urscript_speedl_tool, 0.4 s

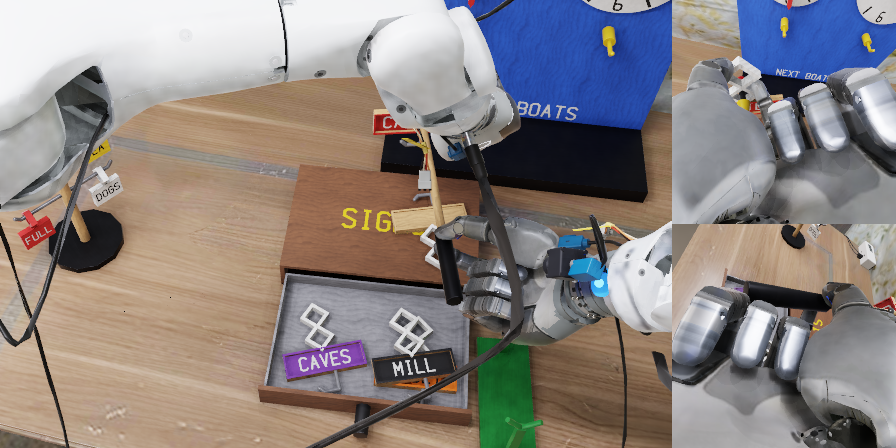R 106 630 457, -89 8 45, -5 -100 7, 12, tips -39 -149 230, -39 -171 232, -15 -140 134, 6 -140 130, 26 -146 123. L 97 602 654, -20 17 96, 72 69 3, 23, tips -40 154 224, -41 189 225, -16 156 126, 5 157 121, 24 162 112. Camera 883, 0 80 60, 100 0 0

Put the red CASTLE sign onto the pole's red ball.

speedl(in_tool([0.000, 0.000, 0.000, 0.00, 0.00, 0.00]), a=5) # right
rq_move(255) # right
set_thumb([0.000, 0.000, 0.000]) # right
set_index([0.000, 0.000, 0.000]) # right
set_middle([0.000, 0.000, 0.000]) # right
set_ring([0.000, 0.000, 0.000]) # right
set_little([0.000, 0.000, 0.000]) # right
speedl(in_tool([-0.001, 0.001, -0.001, 0.02, 0.01, -0.01]), a=5) # left
rq_move(145) # left
set_thumb([-0.008, -0.017, 0.005]) # left
set_index([-0.005, 0.014, 0.003]) # left
set_middle([0.000, 0.000, 0.000]) # left
set_ring([0.000, 0.000, 0.000]) # left
set_little([0.000, 0.000, 0.000]) # left
